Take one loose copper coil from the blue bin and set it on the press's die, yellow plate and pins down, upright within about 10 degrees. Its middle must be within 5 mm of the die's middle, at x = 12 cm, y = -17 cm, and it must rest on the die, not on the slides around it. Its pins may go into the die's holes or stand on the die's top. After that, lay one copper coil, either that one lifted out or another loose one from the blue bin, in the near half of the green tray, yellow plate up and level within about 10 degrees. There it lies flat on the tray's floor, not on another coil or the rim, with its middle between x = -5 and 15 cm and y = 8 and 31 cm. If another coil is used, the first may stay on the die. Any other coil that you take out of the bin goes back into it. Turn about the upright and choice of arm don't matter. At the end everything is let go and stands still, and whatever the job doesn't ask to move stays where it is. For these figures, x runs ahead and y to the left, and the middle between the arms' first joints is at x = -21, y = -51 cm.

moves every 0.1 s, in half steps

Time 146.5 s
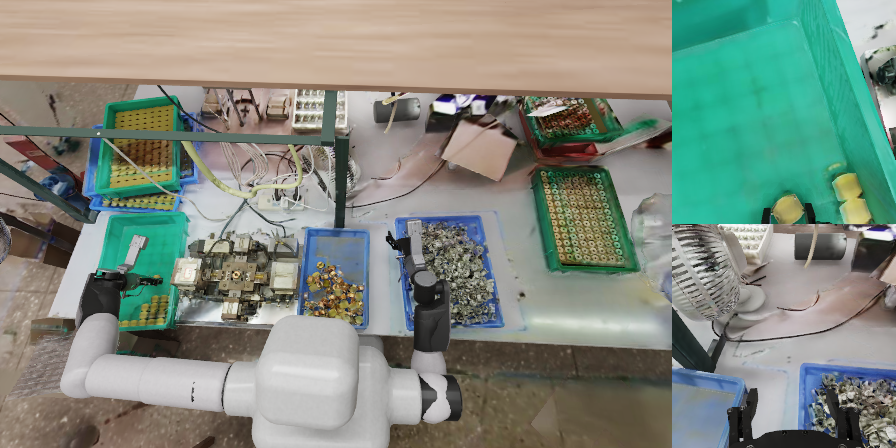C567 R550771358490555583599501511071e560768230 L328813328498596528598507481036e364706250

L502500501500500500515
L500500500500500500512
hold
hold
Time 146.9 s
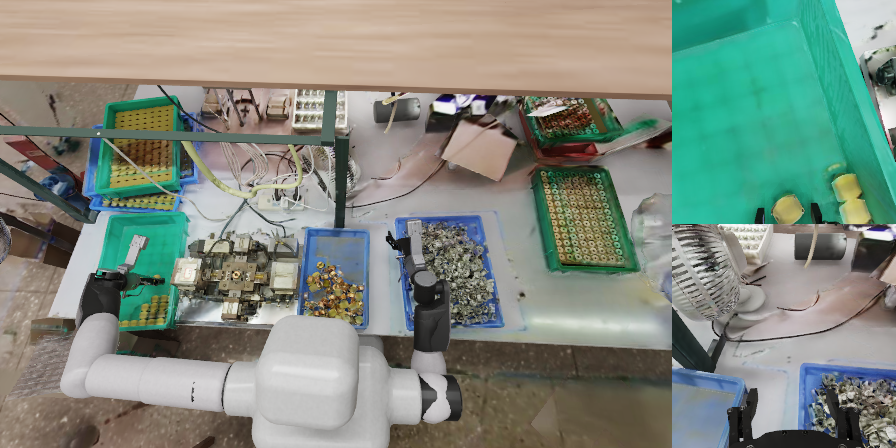C567 R550771358490555583599501511071e560768230 L328813328498596528598507481049e364705250

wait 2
L500488500
L500474500
L497444491
L494420484
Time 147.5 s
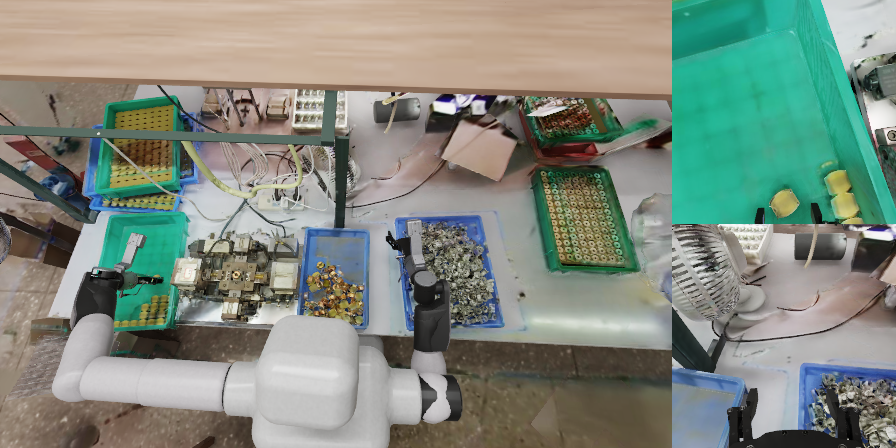C567 R550771358490555583599501511071e560768230 L329806328499596529598507481049e363700248

L490416472
L494424467
L494448469
L496468478
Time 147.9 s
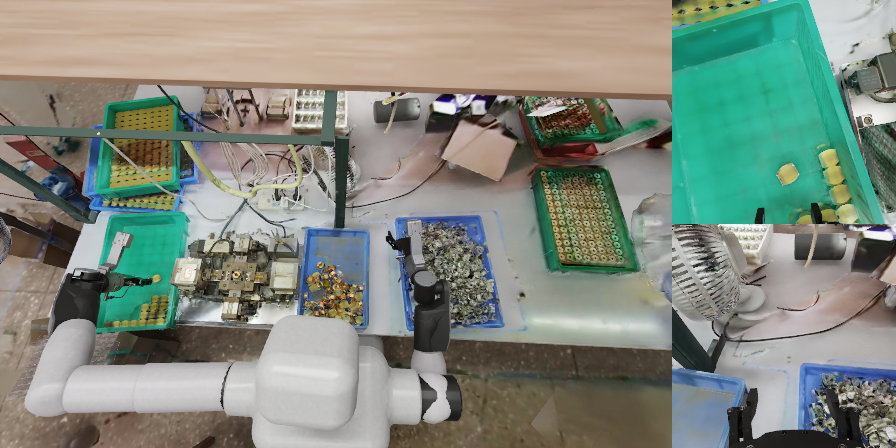C567 R550771358490555583599501511071e560768230 L327793323498596529598507481049e364688243

L499488487
L499496494
hold
hold
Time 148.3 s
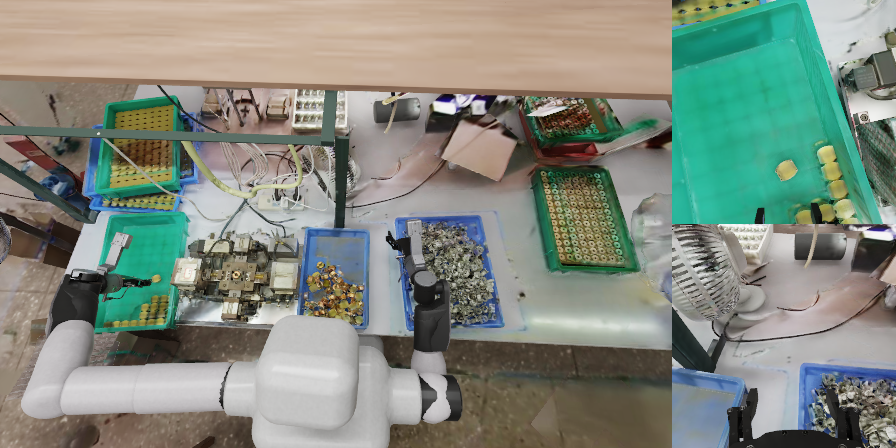C567 R550771358490555583599501511071e560768230 L328792322498596529598507481049e364686243

hold
hold
hold
hold
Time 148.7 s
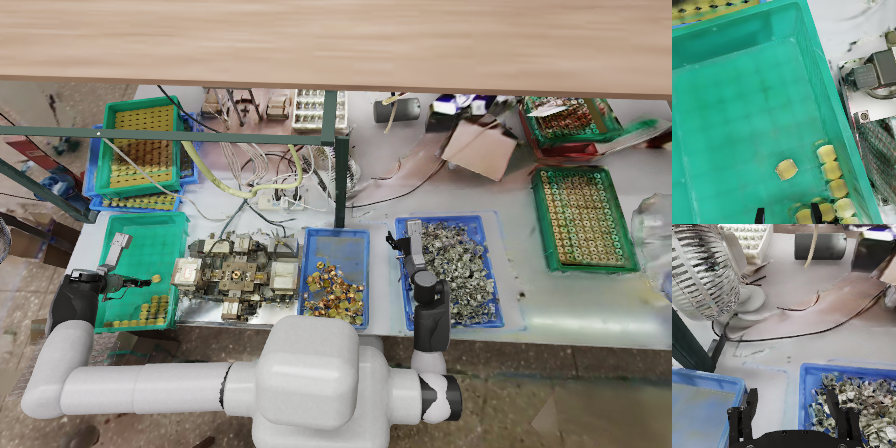C567 R550771358490555583599501511071e560768230 L327792322498596528598507481049e364686243

hold
hold
hold
hold
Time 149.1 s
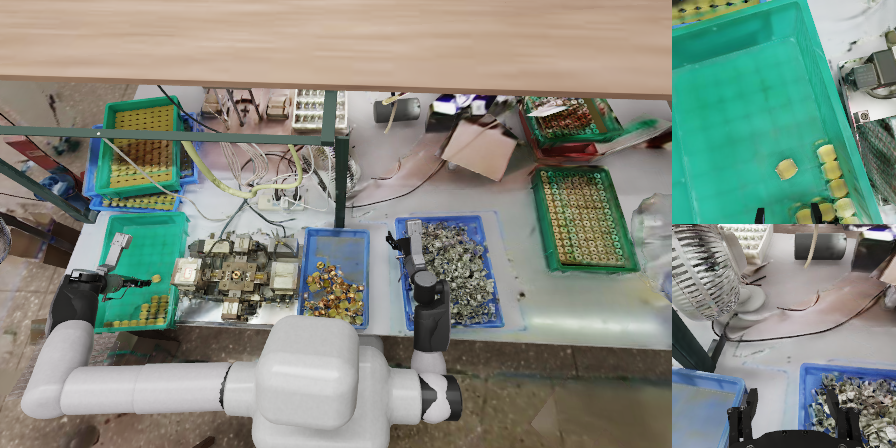C567 R550771358490555583599501511071e560768230 L327792322498596528598507481049e364686243

hold
hold
hold
hold
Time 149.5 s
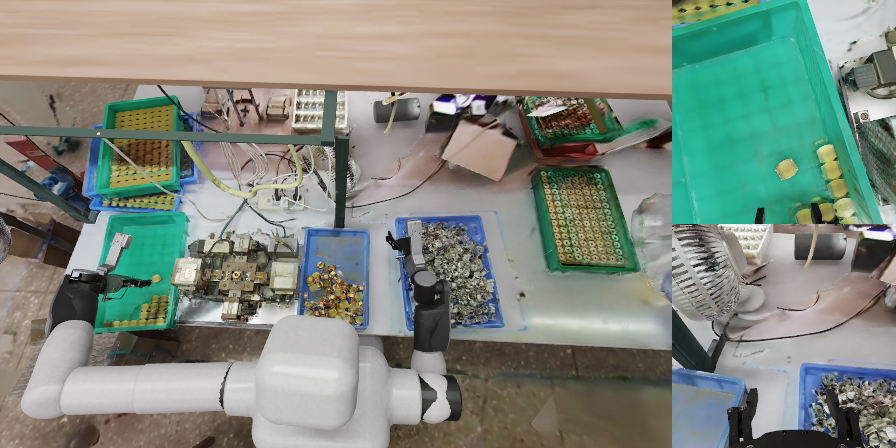C567 R550771358490555583599501511071e560768230 L327792322498596528598507481049e364686243

done
